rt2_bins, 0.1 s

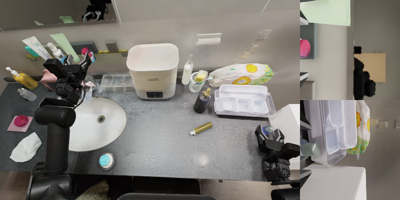R 376 -497 60, 95 -24 -20, -25 -97 0, 67. L 619 405 337, 100 4 2, 4 -100 1, 75. Camera 153 3 792, 46 11 -88, 6 -99 -10

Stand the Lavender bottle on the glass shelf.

0 128 128 128 128 128 128 104 128 128 128 128 128 128 76
